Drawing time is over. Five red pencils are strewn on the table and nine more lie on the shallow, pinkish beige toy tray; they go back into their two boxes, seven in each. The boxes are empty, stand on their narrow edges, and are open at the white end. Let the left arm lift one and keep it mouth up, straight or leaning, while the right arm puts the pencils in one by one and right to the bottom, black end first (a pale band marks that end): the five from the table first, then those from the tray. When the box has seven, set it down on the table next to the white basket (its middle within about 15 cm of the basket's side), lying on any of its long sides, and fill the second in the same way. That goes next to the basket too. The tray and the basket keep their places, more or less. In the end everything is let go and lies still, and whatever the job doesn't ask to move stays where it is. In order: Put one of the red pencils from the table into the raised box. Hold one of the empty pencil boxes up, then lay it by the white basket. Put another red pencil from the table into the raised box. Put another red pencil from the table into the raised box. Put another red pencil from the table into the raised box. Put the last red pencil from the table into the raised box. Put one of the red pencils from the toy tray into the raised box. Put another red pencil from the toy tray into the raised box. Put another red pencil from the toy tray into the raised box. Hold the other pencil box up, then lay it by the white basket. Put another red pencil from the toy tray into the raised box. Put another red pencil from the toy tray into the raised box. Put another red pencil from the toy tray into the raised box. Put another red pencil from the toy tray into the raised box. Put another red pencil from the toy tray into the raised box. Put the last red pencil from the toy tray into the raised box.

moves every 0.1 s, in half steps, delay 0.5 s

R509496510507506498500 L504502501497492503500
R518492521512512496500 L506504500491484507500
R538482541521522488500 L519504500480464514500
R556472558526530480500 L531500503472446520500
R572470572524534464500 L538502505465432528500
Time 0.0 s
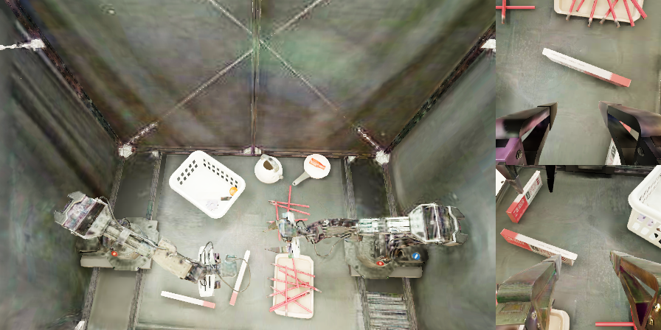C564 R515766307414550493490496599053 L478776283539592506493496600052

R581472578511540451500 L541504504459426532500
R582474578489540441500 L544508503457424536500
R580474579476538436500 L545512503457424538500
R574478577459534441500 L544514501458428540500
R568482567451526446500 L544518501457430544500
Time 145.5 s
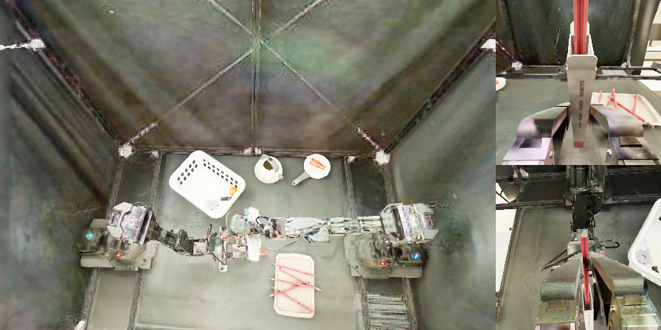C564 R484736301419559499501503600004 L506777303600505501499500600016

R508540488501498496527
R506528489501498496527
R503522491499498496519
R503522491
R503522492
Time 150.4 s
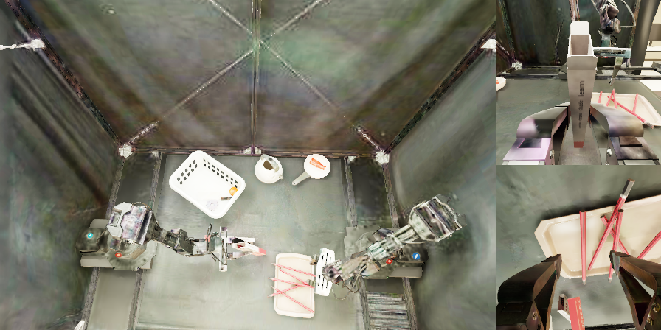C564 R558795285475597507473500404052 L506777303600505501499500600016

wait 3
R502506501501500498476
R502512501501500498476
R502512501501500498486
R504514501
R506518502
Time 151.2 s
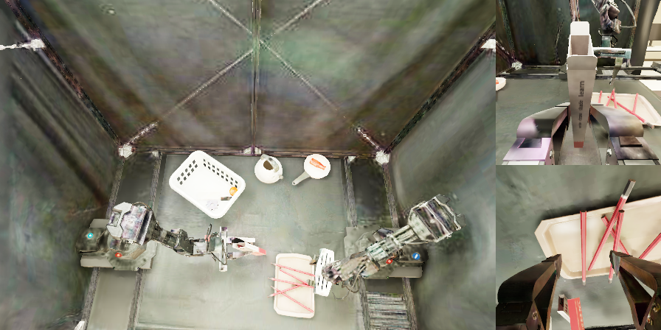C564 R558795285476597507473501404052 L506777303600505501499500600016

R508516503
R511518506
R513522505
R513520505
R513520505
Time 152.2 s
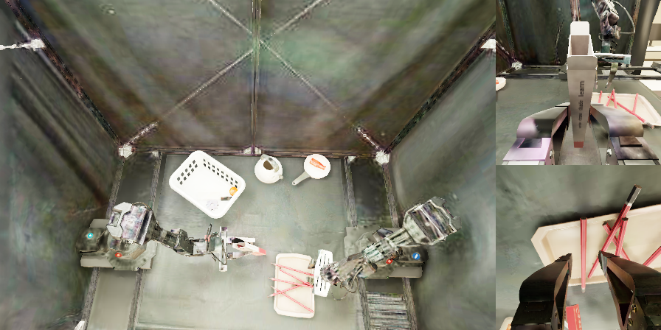C564 R558799285476597508474501403028 L506777303600505501499500600016

R511522504
R511524504
R511522504
R511520504
R513518505
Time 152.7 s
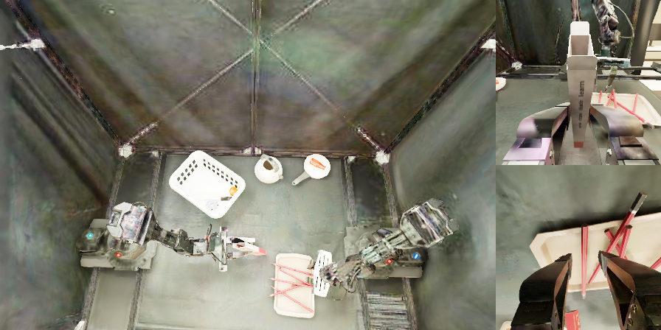C564 R558802285476597508475502403028 L506777303600505501499500600016

R513516505
R513516505
R515516505501502498473
R515516505501502498473
R515516505501502498487
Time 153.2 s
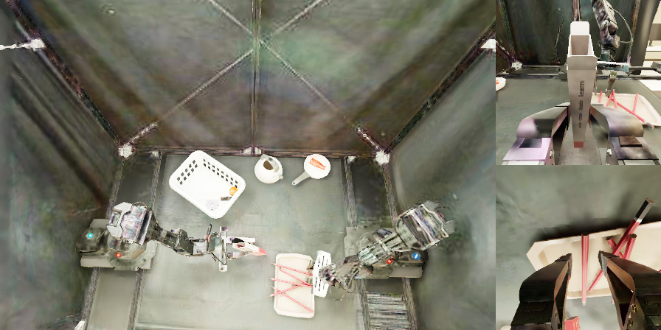C564 R558806285476597508475502403028 L506777303600505501499500600016

R515516505
R515516505
R500500500500500500500
hold
R504502501
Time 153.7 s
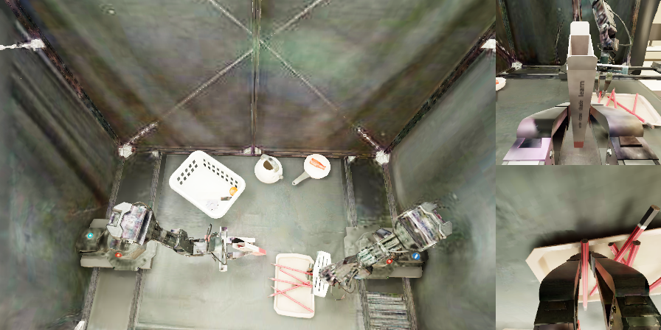C564 R558808285476597508474501403006 L506777303600505501499500600016

R504504501
R504504501
R504492501
R504478501
R490450503494514506496
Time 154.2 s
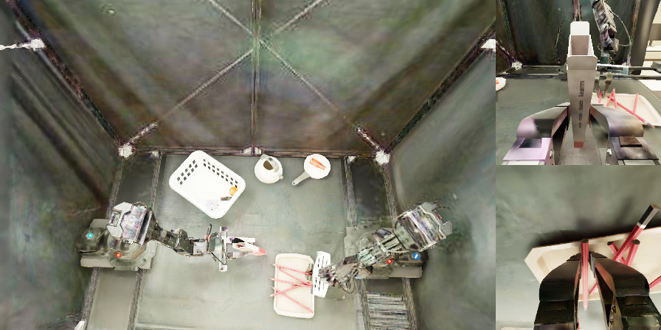C564 R558808284475596508474501403005 L506777303600505501499500600016

R478426503487528512496
R453406507476554519496
R436394513466576524496
R419388518458588529496
R413388518453592530496
R409388516451590529496
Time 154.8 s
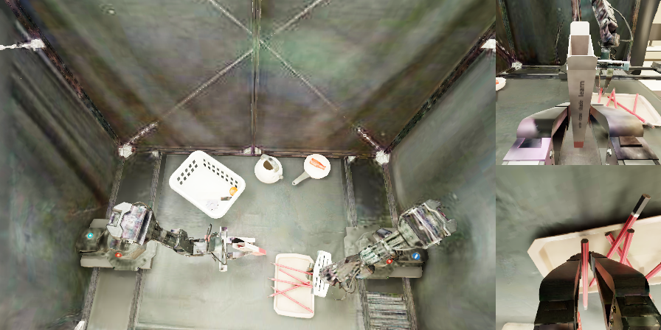C564 R557802284474596507471499404005 L506777303600505501499500600016

R407386518450588527496
R405384517446586525496
R405384517444584525496
R405388517443582524496
R402386518441580523496
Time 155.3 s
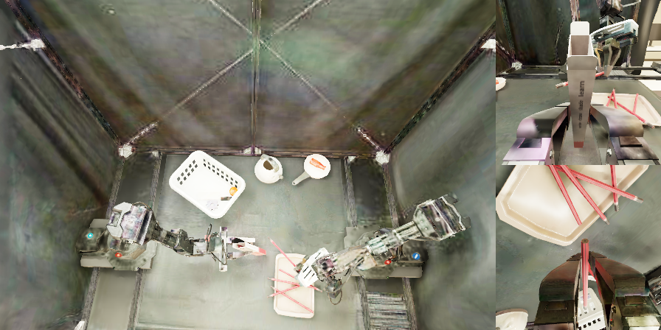C564 R542780287458591502427467441005 L506777303600505501499500600016

R398388519435580521496
R395390520432580523496
R393390521429580521496
R391386520428576523496
R392388523426572522496
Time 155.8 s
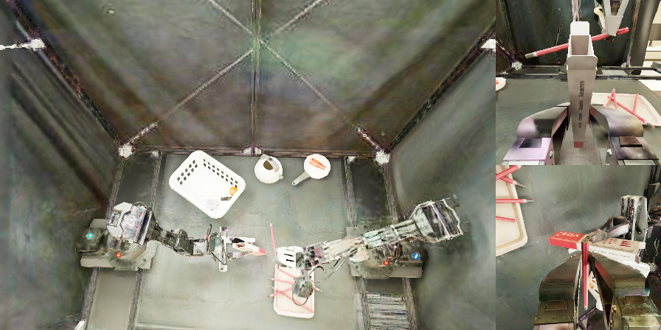C564 R522756289442582500419443514005 L506777303600505501499500600016

R393384521425570524496
R406404526432560523496
R419424531441548522496
R445462536458532517496
R464486540474520514496
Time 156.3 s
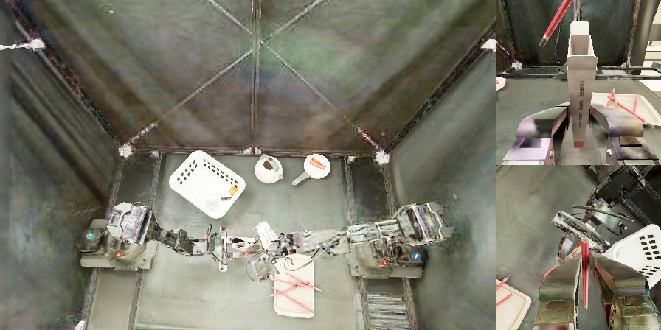C564 R498735293431572500458460581005 L506777303600505501499500600016

R481496536486510510496
R491500526493506508496
R498500518496504505496
R500494511
R502492507
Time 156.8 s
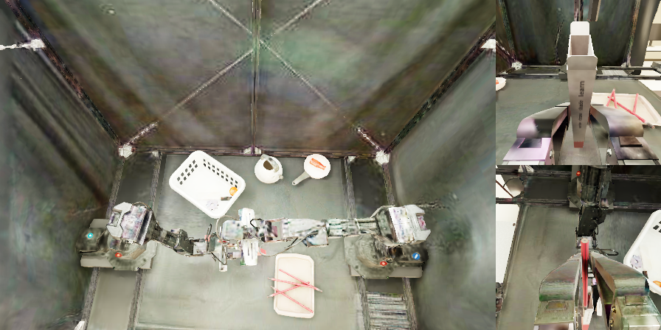C564 R480723297422563499496497600005 L506777303600505501499500600016

R504490508
R504490508
R504488508
R504486508
R502488505
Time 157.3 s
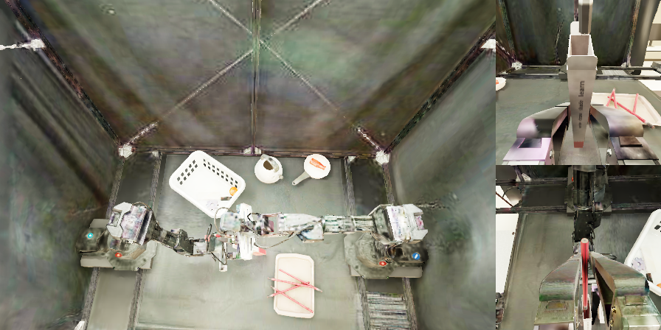C564 R478724301421561499499501600005 L506777303600505501499500600016

R503488503
R502490501
R503494499
hold
hold
hold
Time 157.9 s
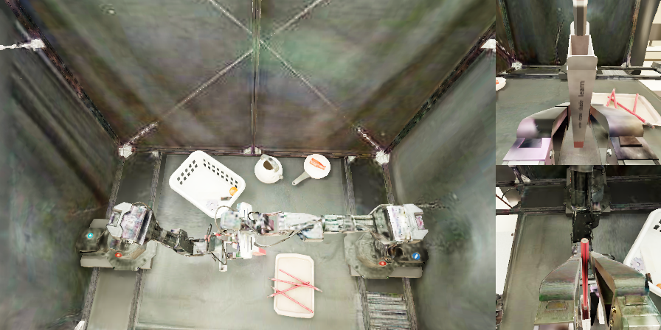C564 R478724302420561499500501600005 L506777303600505501499500600016

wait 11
R500502500
R502504501
R506510500
R508516501
R510518501
R511522500
R513532498503498499496
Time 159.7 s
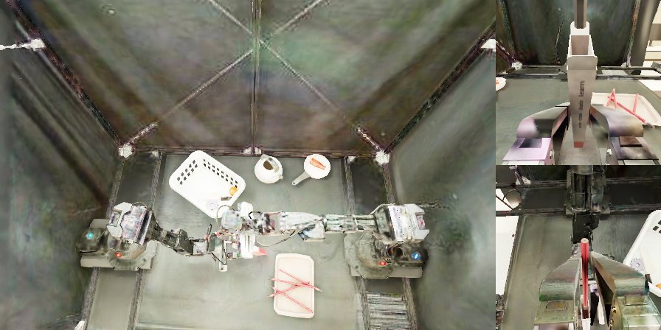C564 R479724302420560499500501600005 L506777303600505501499500600016

R517540500
R521558501
R521572501
R522586504
R522594504500500500496
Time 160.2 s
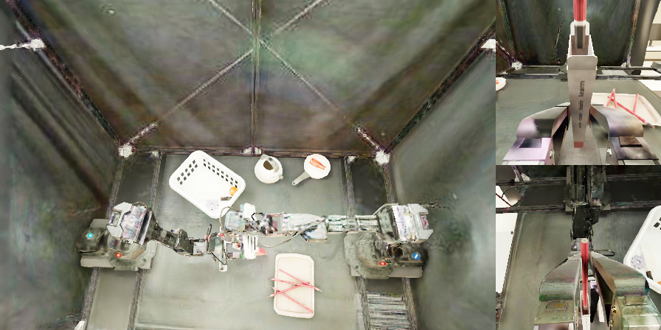C564 R481727302420560499500501600005 L506777303600505501499500600016

R522596504
R521594506498502499496
R517570506
R511554506
R504534506499502497526
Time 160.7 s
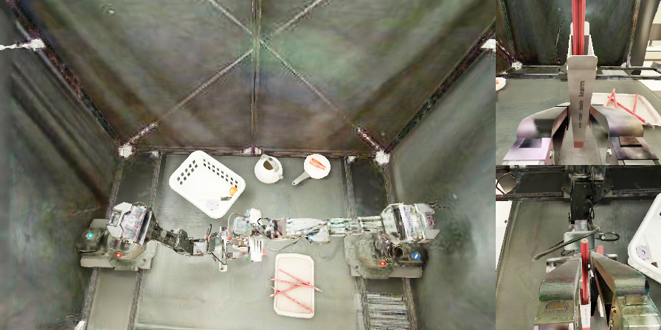C564 R486741302420560499499501600005 L506777303600505501499500600016

R500522506499502496526
R500518506499502496518
R501516504
R500518506
R498516506
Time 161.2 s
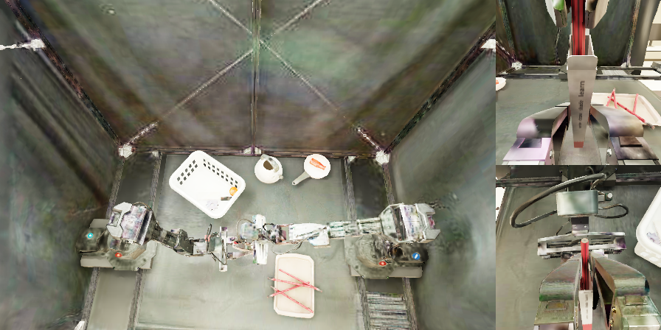C564 R490755302419559499499501600009 L506777303600505501499500600016

R499514504
R500508500
R500506500
hold
hold
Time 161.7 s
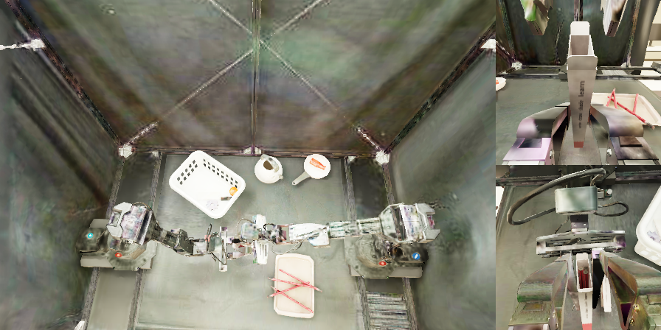C564 R490756302420560499500502600030 L506777303600505501499500600016

hold
hold
R508490501
R517480500
R540462495504494499500
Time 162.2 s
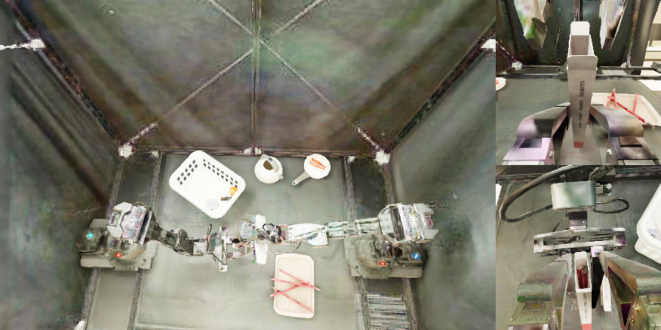C564 R490758302420561499500502600030 L506777303600505501499500600016

R558448491509490499500
R585470475524474494500
R602496458534460487500
R615530439547442483507
R624552427554432481507
R615560433556426480507
R605560438558420480500
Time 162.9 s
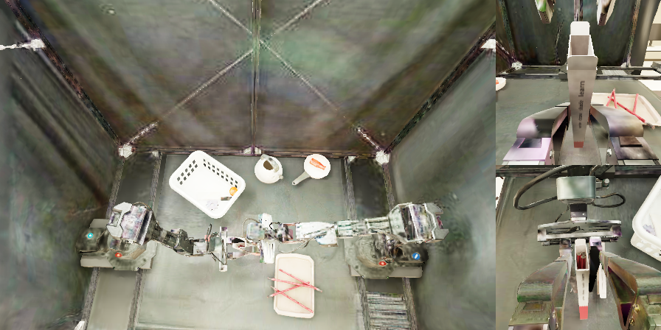C564 R497754302422563499496497600030 L506777303600505501499500600016

R583552451557420484500
R570546459556418486500
R559542466555416488500
R556540469553414487500
R556540469552412487506
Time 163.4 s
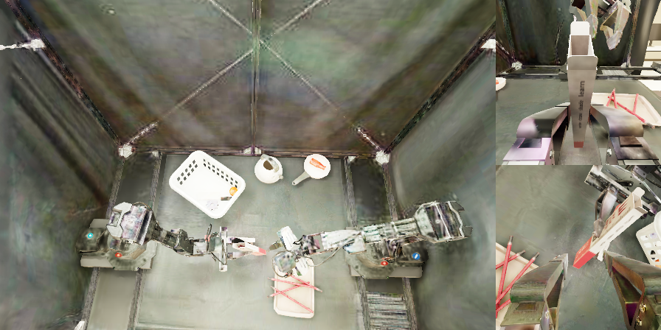C564 R522762291434575491449465579038 L506777303600505501499500600016

R556540469550410486506
R554540468548408485506
R556542469547406483500
R558544470545404482500
R558544470543402481500
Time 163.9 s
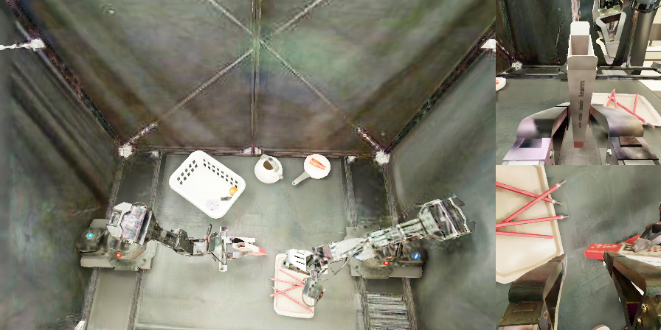C564 R536771284450586489414451511041 L506777303600505501499500600016

R554548473540404478500
R554550475538408476500
R543556481530428475505
R533558484525444473505
R518548492516468478500
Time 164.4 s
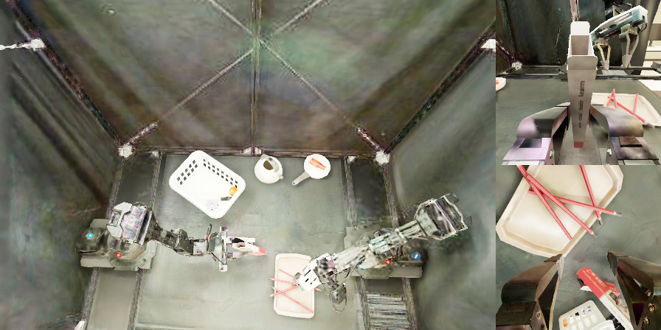C564 R547778278467594491431469434047 L506777303600505501499500600016

R510536491510484484500
R503518492505492491500
R502508494504494495500
R503500492
R502500494
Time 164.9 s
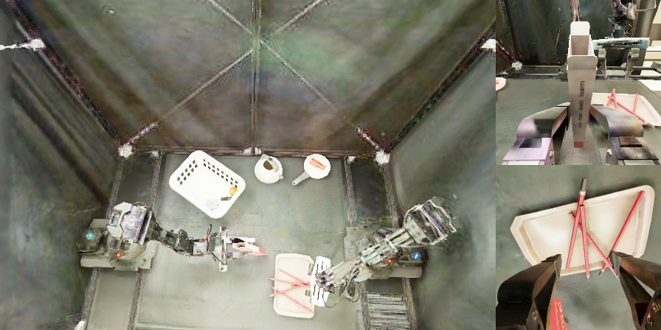C564 R556790275487599500476497403052 L506777303600505501499500600016

R503500492
R502500494
R499500496
hold
hold
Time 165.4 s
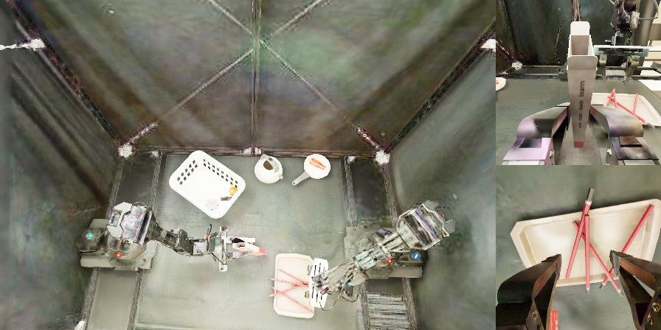C564 R556793275492600503479501402052 L506777303600505501499500600016

hold
hold
R503506499499500502494
R502512501497500501494
R504530499498500499483
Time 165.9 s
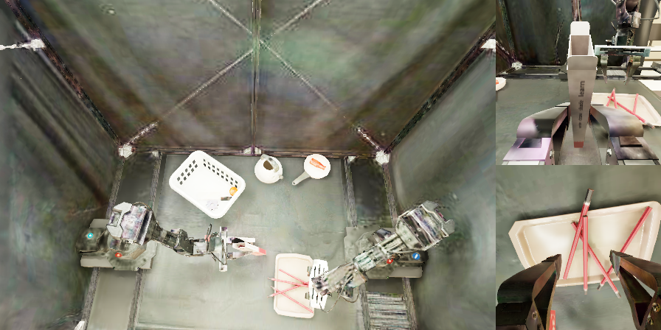C564 R556793274492600503481502402052 L506777303600505501499500600016

R507544505501500498486
R509550505501500498487
R507550505500500500494
R507540505
R507528505
R509516505
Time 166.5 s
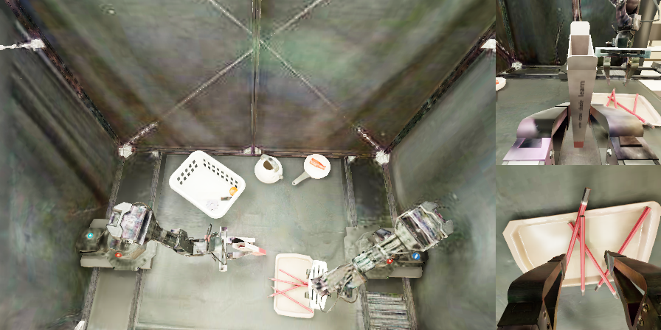C564 R556795273491600502482501402037 L506777303600505501499500600016

R509510505
R509508505
R509508505
R508506507
R507504505
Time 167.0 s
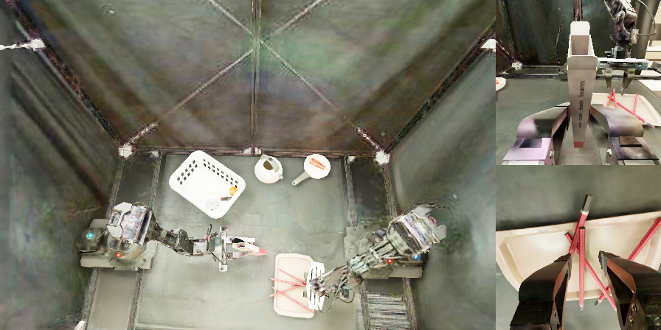C564 R555803273490600502483500401028 L506777303600505501499500600016

R503502503
hold
hold
hold
R501500503500502500472
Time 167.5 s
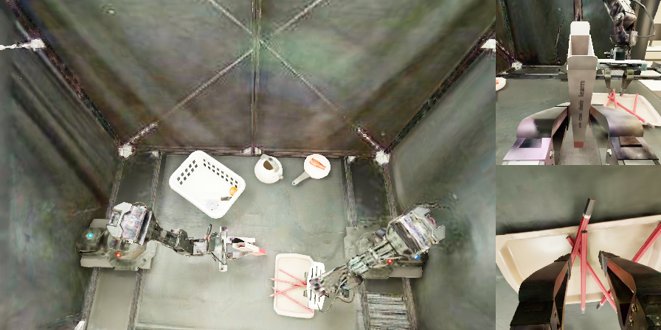C564 R556804273491600502483501402028 L506777303600505501499500600016

R500500500500502500472
R500500500500500500486
hold
hold
hold
R498488499
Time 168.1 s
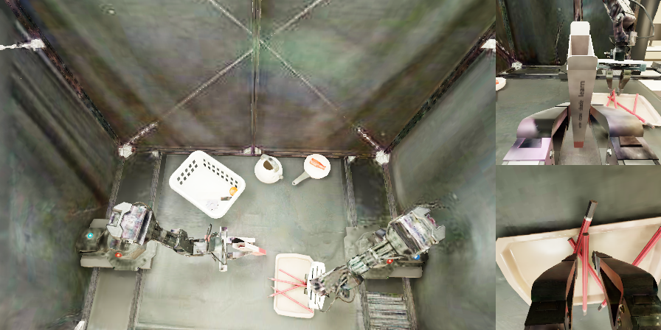C564 R557804273491600502482501402008 L506777303600505501499500600016

R498476499
R489450502496512505499
R474428501492522510499
R452408508483548519499
R436398513475568527499
R421394519470582532499
R416392521465586532499
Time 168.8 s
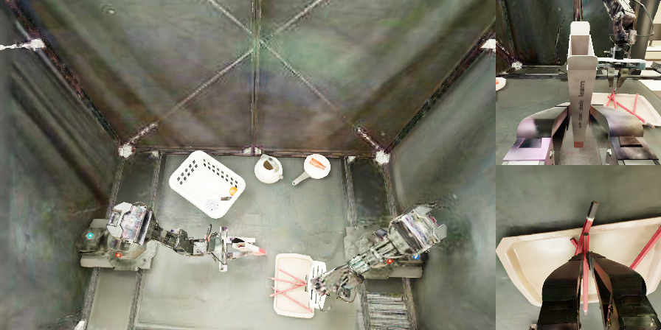C564 R557802274492600503481501402002 L506777303600505501499500600016

R412390522461586531499
R412390522459586532499
R410388521457584531499
R410386521455580531499
R409386523452578527499
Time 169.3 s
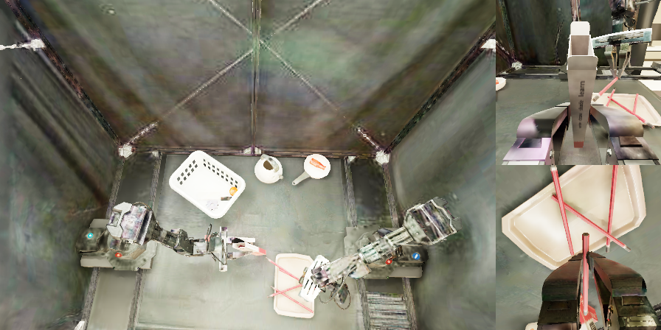C564 R547783277475597496442482421002 L506777303600505501499500600016

R408386525450576527499
R403386527446576527499
R401390526442576526499
R399392528438576525499
R399392528436574526499
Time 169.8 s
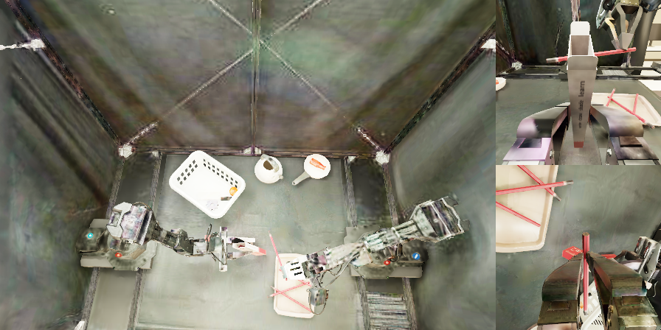C564 R530762282451587492415451483002 L506777303600505501499500600016

R400392530434570525499
R400390530433568527499
R401390533430564528499
R401390533430560530499
R413410535439550527499
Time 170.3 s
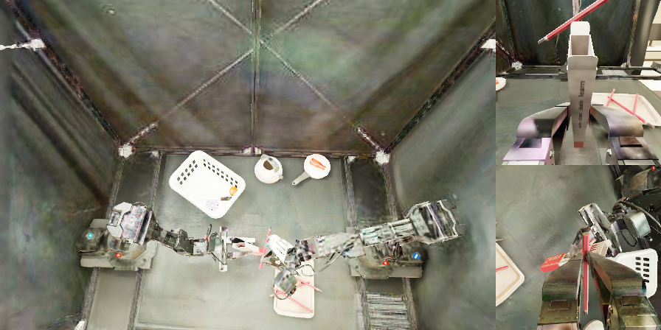C564 R511741287433574493436447555002 L506777303600505501499500600016

R425428537447540524499
R448462539466524518499
R464488540480514514499
R478498531490508511499
R487504523495504507499
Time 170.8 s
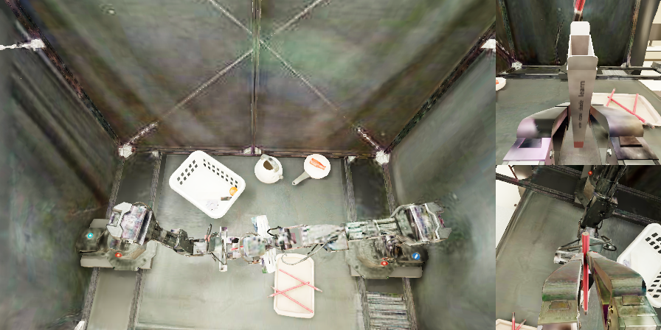C564 R490723293419559497483482597002 L506777303600505501499500600016

R493500513
R497494509
R496488505
R498488506
R498488506
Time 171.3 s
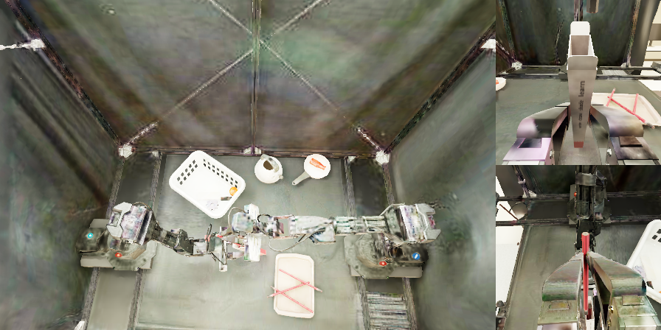C564 R482720300414551499499501600002 L506777303600505501499500600016

R495486507
R498488506
R499490504
R500490500
R500492500
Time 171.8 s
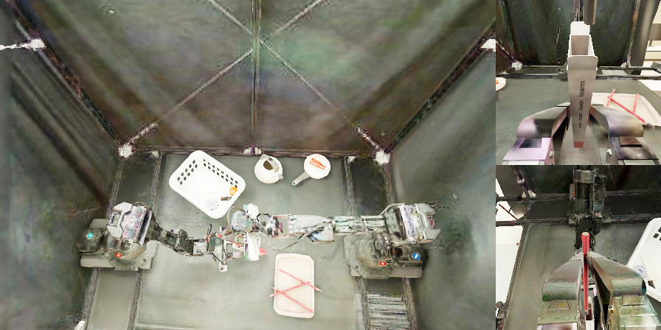C564 R481721300414551499500502600002 L506777303600505501499500600016

R501492498
R501492498
R500494500
R500494500
R500494500
R500496500
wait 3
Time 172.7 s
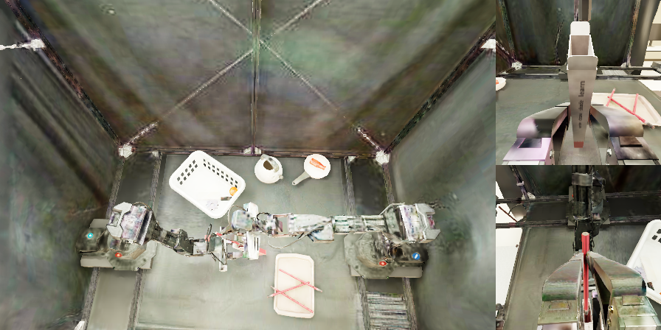C564 R481721301414550499500502600002 L506777303600505501499500600016

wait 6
R500502500
R500504500
R502508501
R503512499502498501499
R504518499
R506526500
R508532501
R512536502
R516542502
R519548500
R523564500
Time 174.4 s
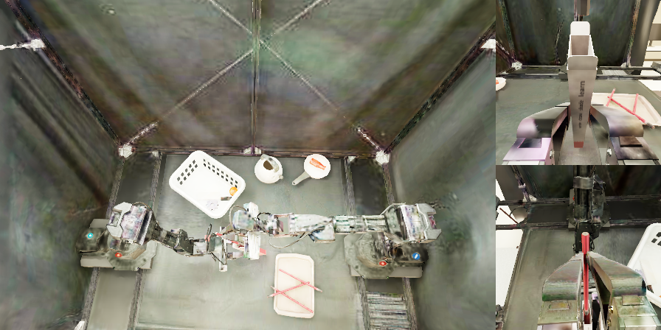C564 R481720301413549499499501600002 L506777303600505501499500600016

R526582499
R527600495
R527612495501502496499
R528614493
R528614487505498498499
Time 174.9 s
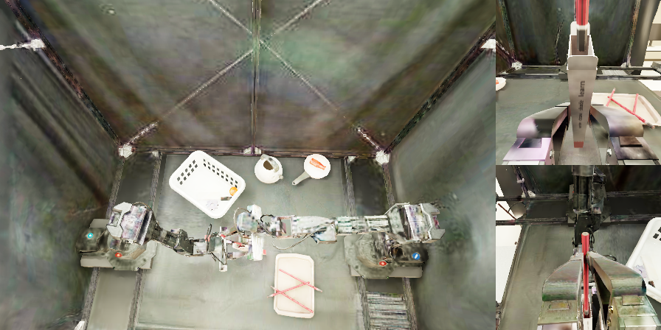C564 R484726301413549498499501600002 L506777303600505501499500600016

R521594484505494498499
R516580485506492496499
R511554487504494495529
R508542488502496494529
R505532491502498494520
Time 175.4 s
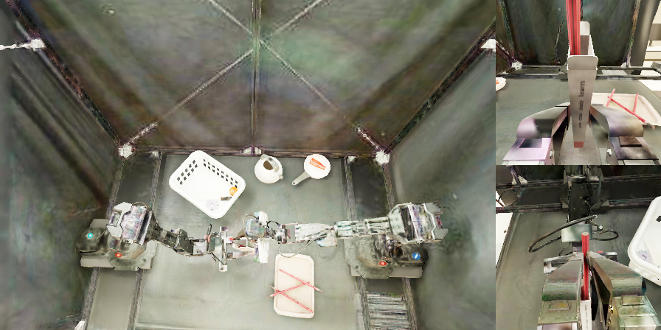C564 R489745302412548501502501600002 L506777303600505501499500600016

R506530494500500494500
R506530494500500494500
R506530494500500494500
R505524493
R502514494
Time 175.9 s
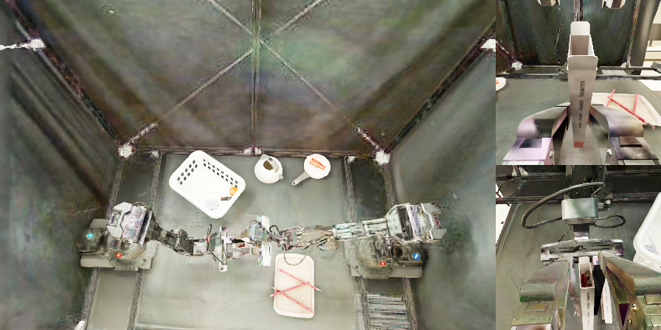C564 R491752301412547500499500600028 L506777303600505501499500600016

R501508496
R501504496
hold
hold
hold
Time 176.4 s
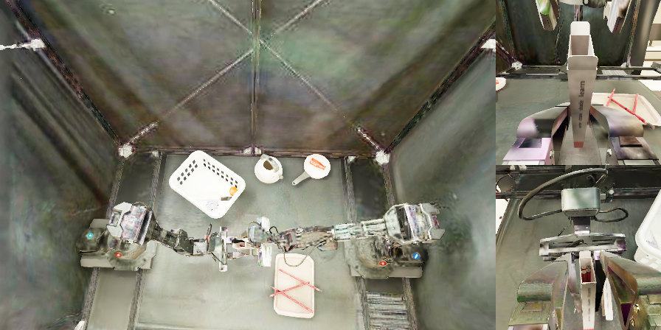C564 R492756301413549499499499600030 L506777303600505501499500600016

hold
hold
hold
hold
hold
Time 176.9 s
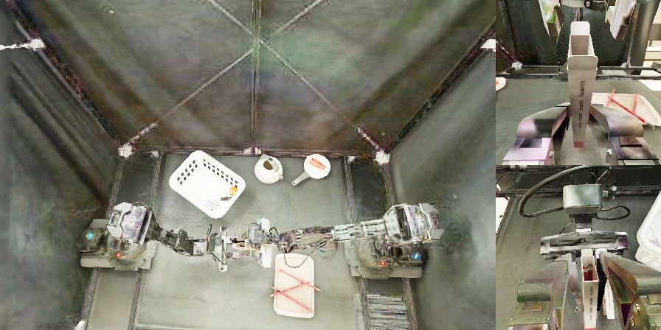C564 R492756300413549499499499600030 L506777303600505501499500600016

hold
hold
hold
hold
R508490501
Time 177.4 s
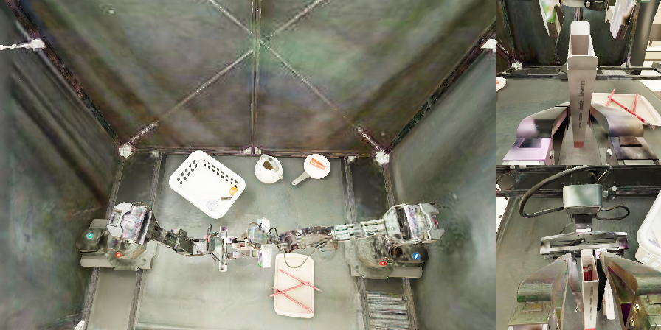C564 R492756300413549500499499600030 L506777303600505501499500600016

R516480502
R532466499501502498500
R531470496499500497500
R541466491493500495500
R561494484487504483500
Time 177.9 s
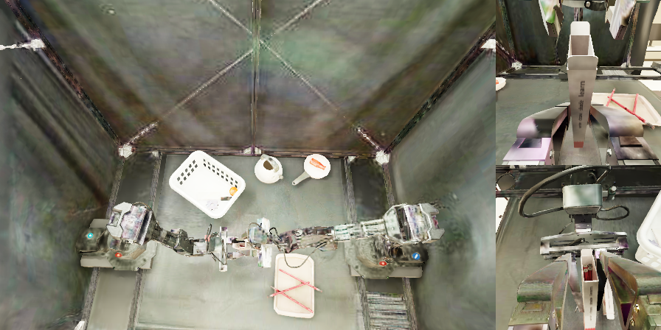C564 R492756300413550500499499600030 L506777303600505501499500600016

R582520474483504471500
R592560463482506455509 L492498499
R593586459479508446509 L484496503
R586598461479514433509 L463488502
R582596466478520426505 L446482504
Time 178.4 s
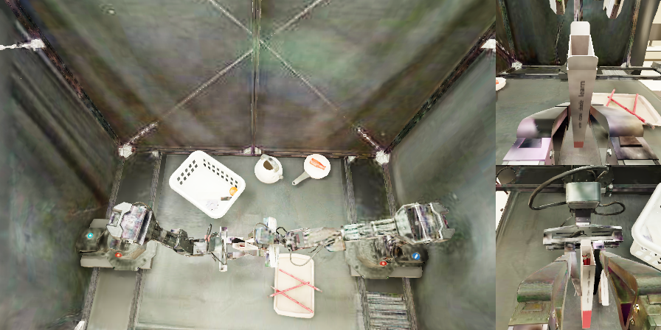C564 R499753300415553500499498600030 L506777303600505501499500600016

R571588468478526418507 L432476501
R562578469480530414505 L422476498
R557578471484530409506 L425478497
R556578473484530407500 L429480496
R541572481490524422500 L446488498
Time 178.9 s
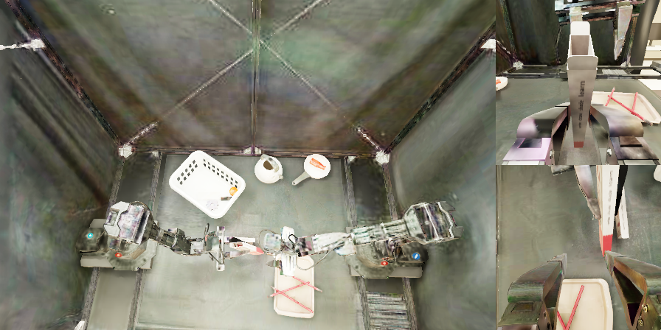C564 R519768292442582496509511599041 L502776304600505502498500600016

R529568489492518438500 L461494497
R511548500496510463500 L479500499
R501534503499506480500 L488502498
R494514504500504494500 L494504498
R492502506 L497504497
